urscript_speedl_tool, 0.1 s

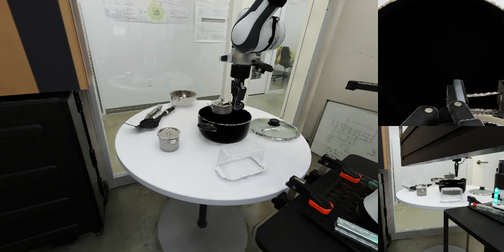R 205 261 743, 0 100 1, 3 1 -100, 35. Camera 423, 1 44 90, 100 -2 0

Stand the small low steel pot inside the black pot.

speedl(in_tool([0.000, 0.007, 0.172, 0.00, 0.00, 0.00]), a=5)
rq_move(254)
